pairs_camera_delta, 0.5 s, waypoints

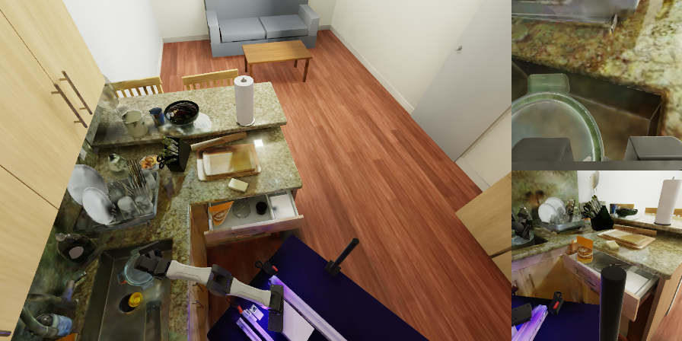R -507 470 1213, -47 -6 88, 84 -32 43, 13. Camera 1426, 0 -62 -78

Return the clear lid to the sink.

position x=-4 y=+42 z=+44 rotation rx=+0.9 ry=+3.3 rz=+3.0 grip=-13
